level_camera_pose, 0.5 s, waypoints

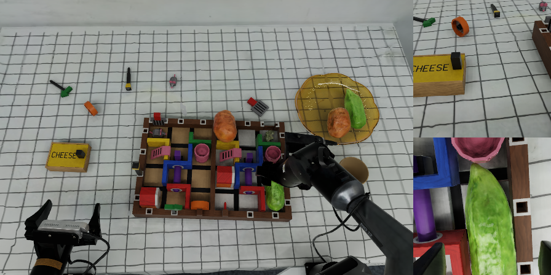R 194 756 240, -1 99 17, 99 2 -11, 62. L -290 733 160, 4 37 93, 100 5 -7, 102. Camera 866, 2 91 42, 100 -2 0
R549689310499599517599502489062 L428683290504537593600505493102

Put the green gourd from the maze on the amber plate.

R548701313500599516599502490061
